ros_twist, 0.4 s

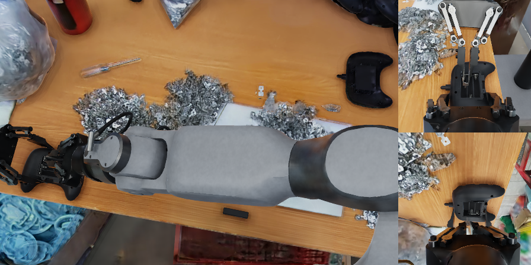R 371 282 49, 8 70 -71, -100 2 -9, 7. L 368 295 10, 1 -65 -76, -100 -1 0, 67. Camera 164 -43 1038, 30 5 -95, 18 -98 0

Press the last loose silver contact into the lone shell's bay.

right_twist: {linear: {x: -0.003, y: 0.015, z: -0.021}, angular: {x: 0.00, y: 0.00, z: 0.02}}
right_gripper: {position: 0.004}
left_twist: {linear: {x: 0.000, y: 0.000, z: 0.000}, angular: {x: 0.00, y: 0.00, z: 0.00}}
left_gripper: {position: 0.060}
